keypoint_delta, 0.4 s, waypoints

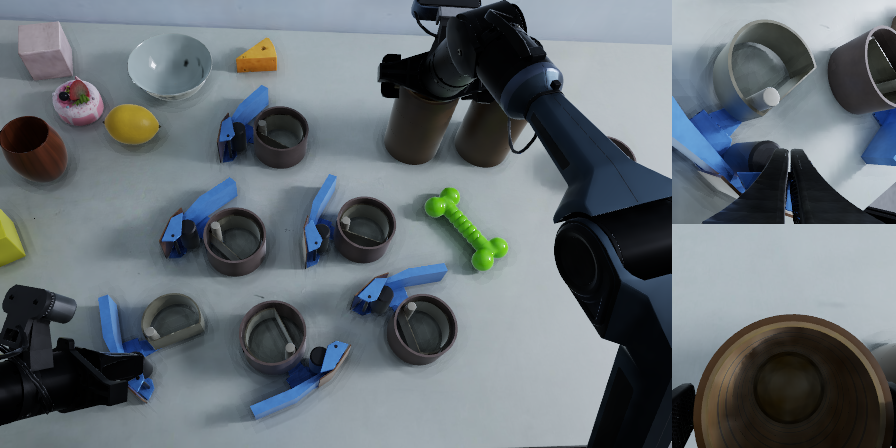R 179 572 521, 0 88 48, 100 0 0, 99. L -180 636 144, 61 70 35, 79 -55 -28, 2. Camera 704, 8 88 46, 100 -9 0

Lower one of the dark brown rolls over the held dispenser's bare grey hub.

R501504500520499502478500502 L500501498493508499500503496
